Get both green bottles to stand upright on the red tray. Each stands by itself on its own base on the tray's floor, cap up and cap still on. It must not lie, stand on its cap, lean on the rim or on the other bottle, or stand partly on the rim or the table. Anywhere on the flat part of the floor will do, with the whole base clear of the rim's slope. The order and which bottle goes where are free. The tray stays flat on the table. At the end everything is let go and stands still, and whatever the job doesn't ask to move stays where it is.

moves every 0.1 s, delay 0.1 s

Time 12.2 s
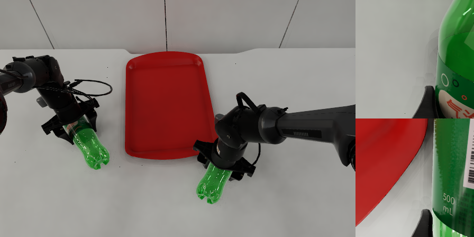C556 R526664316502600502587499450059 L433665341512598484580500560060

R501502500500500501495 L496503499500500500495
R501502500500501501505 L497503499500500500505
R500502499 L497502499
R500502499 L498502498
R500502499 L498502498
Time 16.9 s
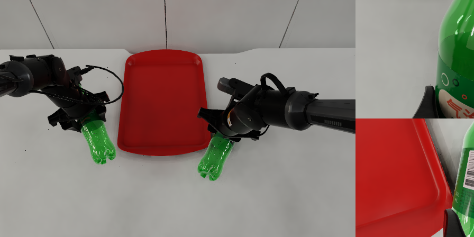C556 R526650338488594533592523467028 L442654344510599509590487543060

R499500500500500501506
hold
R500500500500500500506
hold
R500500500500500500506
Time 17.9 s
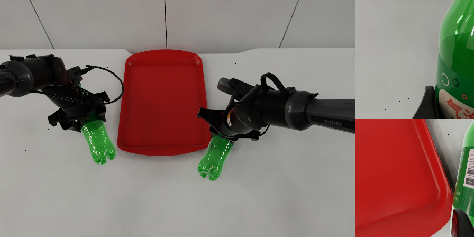C556 R526650338488594533591523467016 L442654344510599509590487543060

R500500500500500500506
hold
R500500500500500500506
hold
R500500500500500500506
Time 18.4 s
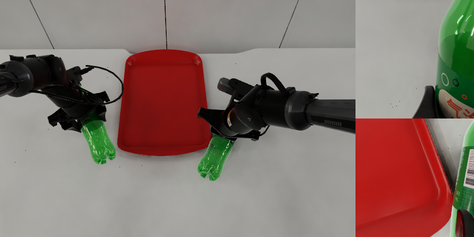C556 R526650338488594533591523467010 L442654344510599509590487543060

hold
R500500500500500500506
hold
R500500500500500500506
hold
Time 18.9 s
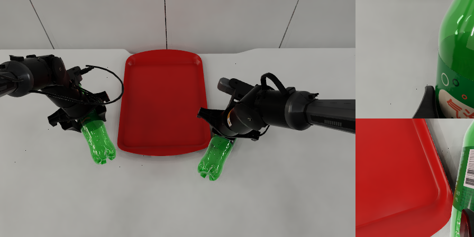C556 R526650338488594533591523467004 L442654344510599509590487543060

R500500500500500500506
hold
R500500500500500500506
hold
R500500500500500500506
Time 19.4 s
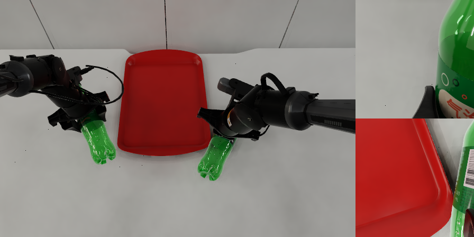C556 R526650338488594533591523467000 L442654344510599509590487543060

R507498502498502500540
R513495503495503499540
R521489503490505500540
R527484503485507501540
R526481500483506505540
R522480498482505507524
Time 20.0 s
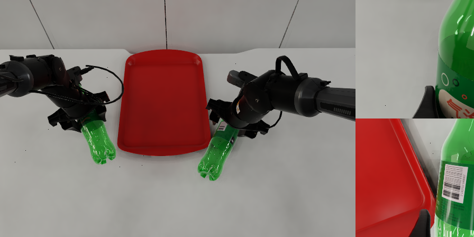C556 R533647339490597524589519459069 L442654344510599509590487543060

R512487496487502506508
R504493496492500504500
R500498496496499501500
R499500497
R499500498
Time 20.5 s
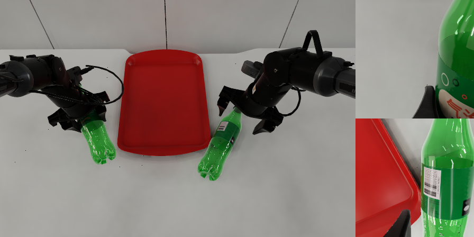C556 R537642340485598512587518454085 L442654344510599509590487543060

R499501498
R499501498
hold
hold
hold
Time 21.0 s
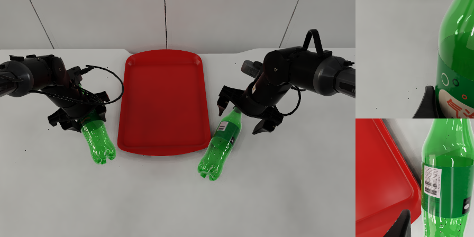C556 R537642339485598511587518454085 L442654344510599509590487543060

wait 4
R497514503
R494527505
R492536506500501500500
R492535507
R493531506
R495524504
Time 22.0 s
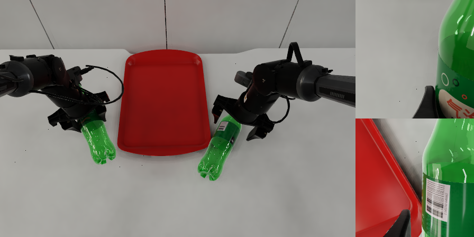C556 R535653341486599509587517454085 L442654344510599509590487543060

R496519503
R496516502
R496514502
R497512501
R497511501
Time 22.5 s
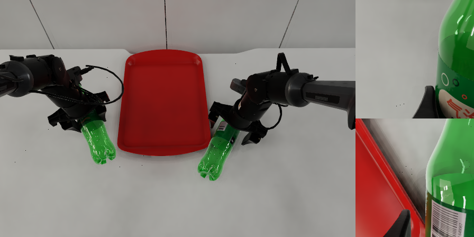C556 R534660342486599510587517453085 L442654344510599509590487543060

R498509501
R498509501
R498509501
R498507500501500501495
R498504500501500501495
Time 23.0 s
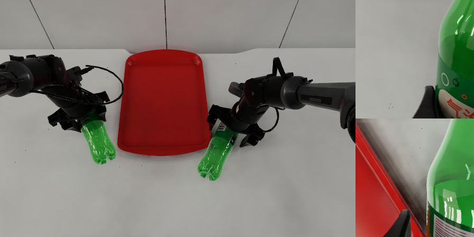C556 R534664342486599510587517453084 L442654344510599509590487543060

R499502500501500500492
R499501500501500500492
R500502500501500500492
R499501500501500500492
R500501499501500500492
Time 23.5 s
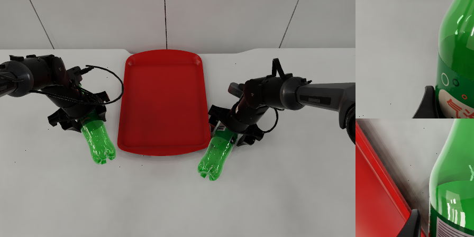C556 R533664342485598510586518453071 L442654344510599509590487543060

R500501499500500500492
R500500500500500500492
R500500500500500500492
R500500500500500500493
R500500500500500500495
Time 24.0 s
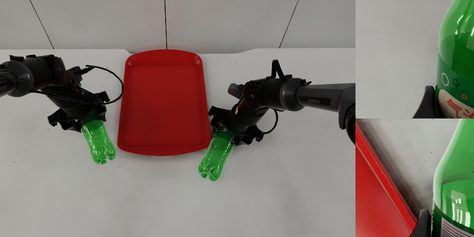C556 R533665342485598510586518453060 L442654344510599509590487543060

R500500500500500500495
R500500500500500500506
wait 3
R500490501 L502494500501501500500
R499481501 L503487501
R500461506504498501500 L508476503506504500500
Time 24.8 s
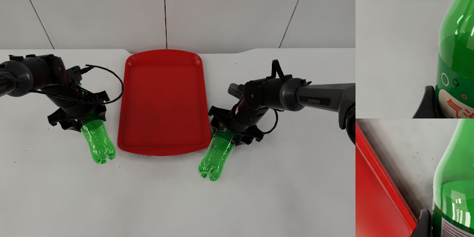C556 R533664342485598510586518453060 L442653344510599510590487542060

R500444513507497501500 L513468504509506499500
R501442521512495500500 L516471504511508500500
R503448526515494499500 L516479503512508500500
R504457525515494498500 L514488502511506500500
R505461529518493497500 L514491504512506500500
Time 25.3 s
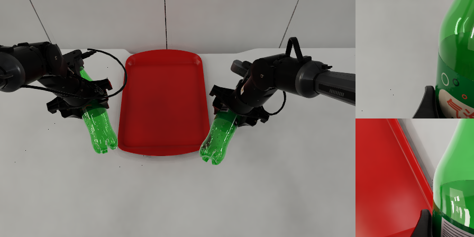C556 R532647348483596521588524459060 L447641347511597522593482533060

R504462534521493497500 L516490505514506500500
R503470529518494498500 L513493504511505500500
R502471532520493498500 L514494505513506500500
R501470535522492498500 L515494505514506501500
R499468539525491498500 L517493506517507501500
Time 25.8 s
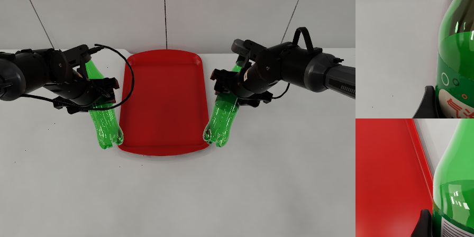C556 R532637358482590540591530473060 L452637349513592536595478523060

R497467540526490498500 L518493507518507501500
R495469539527490498500 L516493508519507501500
R493471538527489498500 L516494508519506501500
R490475536526489498500 L516495507519506501500
R488481533525488497500 L516495507519506502500
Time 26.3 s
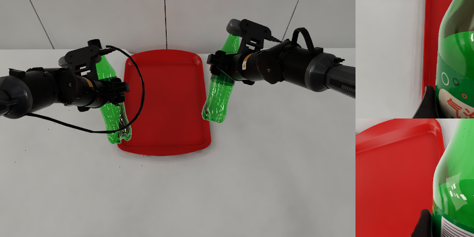C556 R528627372475573564594535496060 L458634352515582555597476508060

R485484531524488497500 L516496507519506502500
R482485530524487498500 L516496507519505502500
R479485528524486499500 L515497506520505503500
R477484527524486501500 L514498506520505504500
R475484525525486501500 L514501505519504503500
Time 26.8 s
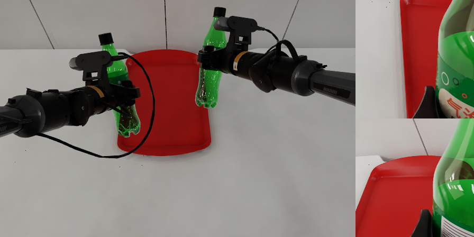C556 R520625382463552577592532523060 L464631355518566573598479494060

R473485523525485501500 L514503505518504503500
R472487522525485500500 L514504504518504503500
R471489521524485501500 L515505504519505504500
R471491519524485501500 L515505503519505504500
R472492517524485501500 L516505502519505504500
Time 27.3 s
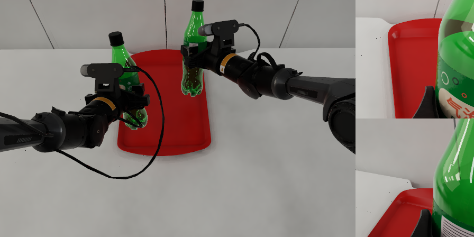C556 R507624390446528579584524549060 L470631358519547586598486486060

R481492512518490501500 L512504500513504504500
R484493511516491501500 L511505499512504503500
R486493511515492501500 L511506498511503503500
R487493511515492501500 L511507498511503503500
R490494508513494500500 L509506497509503503500
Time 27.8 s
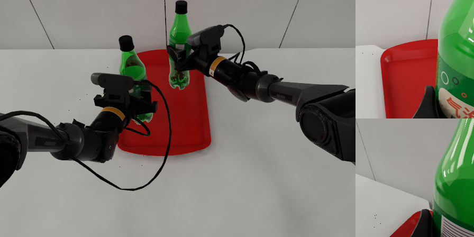C556 R498625394434510574575514565060 L474632360521531593598493480060

R493495507511496500500 L507506497507502502500
R495494507510497500500 L506506497506502502500
R496494507509497500500 L506507497505502502500
R496495507509497500500 L506508497505502502500
R496495506508497500500 L505507497505502501500
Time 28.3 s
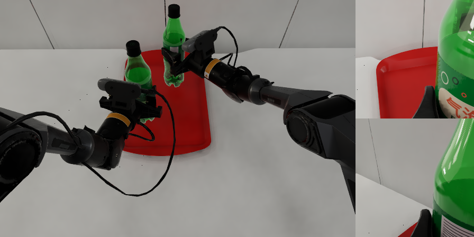C556 R494628396429503571571507570060 L476633360522524594597498478060

R497495506508497500500 L506506497505502501500
R499493505507498501500 L505504498504501501500
R501491504505499501500 L504503497
R502490503504500501500 L503502498
R503489502504500501500 L502502498
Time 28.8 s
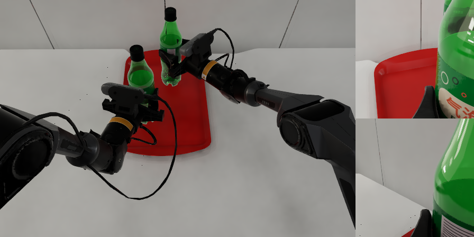C556 R492629397427499568568504573060 L477634360523521595597500476060

R503489503503500500500 L502502499
R504490503503500501500 L501502499
R503491503 L501502499
R502494501
R500496500
